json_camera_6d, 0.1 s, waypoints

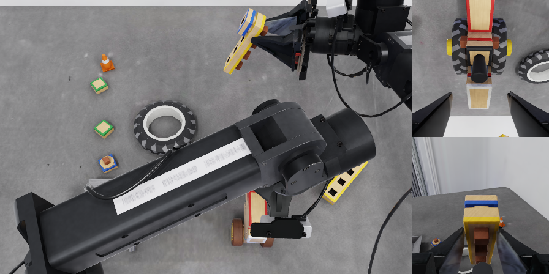R 88 -171 598, -96 -13 26, 25 -82 51, 31. L 90 34 566, 1 1 100, -100 -3 1, 56. Camera 716, 1 -51 -86
{"right": {"position": [0.088, -0.171, 0.598], "rotation": [-0.151, -0.552, -0.820, 0.247, -0.824, 0.510], "gripper": 0.031}, "left": {"position": [0.090, 0.034, 0.566], "rotation": [-0.026, 1.000, -0.014, -1.000, -0.026, 0.012], "gripper": 0.056}}

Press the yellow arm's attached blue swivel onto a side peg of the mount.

{"right": {"position": [0.088, -0.171, 0.598], "rotation": [-0.151, -0.554, -0.819, 0.248, -0.823, 0.511], "gripper": 0.000}, "left": {"position": [0.091, 0.033, 0.573], "rotation": [-0.027, 1.000, -0.009, -1.000, -0.027, 0.013], "gripper": 0.057}}
